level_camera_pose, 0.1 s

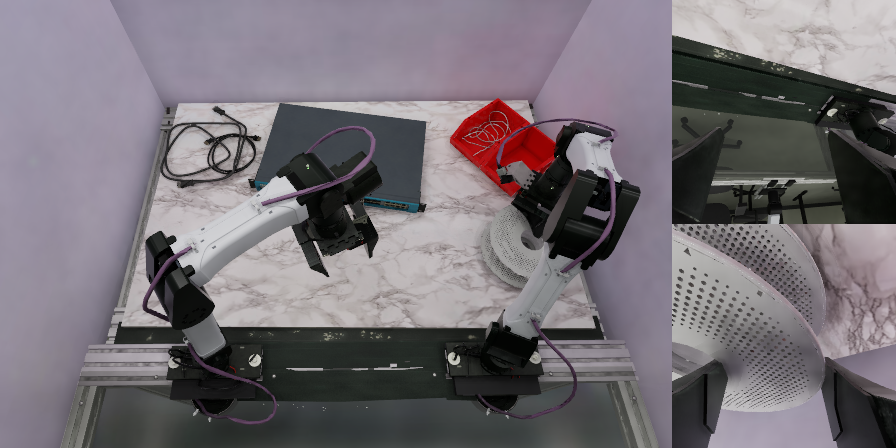R 497 885 488, -12 99 -11, 57 16 80, 75. L 17 743 327, 15 99 6, 91 -16 38, 86. Camera 965, 0 88 48, 100 0 0
R624721372488599489557516580075 L504686332515599506591484538086

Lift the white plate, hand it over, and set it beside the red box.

R625726371490598485557518581034 L504686332515599506591484538087
